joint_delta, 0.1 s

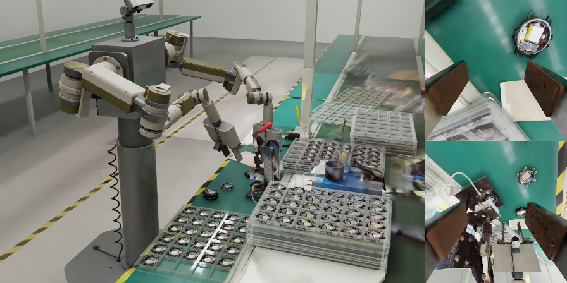R joints -15 73 -109 -122 -68 38, 412 19 188, 25 40 -88, -85 52 0, 67. L joints 19 56 -93 -74 80 62, 486 267 67, 0 -1 -100, -85 52 -1, 66. Camera 946 -1677 896, -32 88 -34, 94 34 0

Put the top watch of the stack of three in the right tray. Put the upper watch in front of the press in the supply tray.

R462565535498391594500 L518460402525509550501
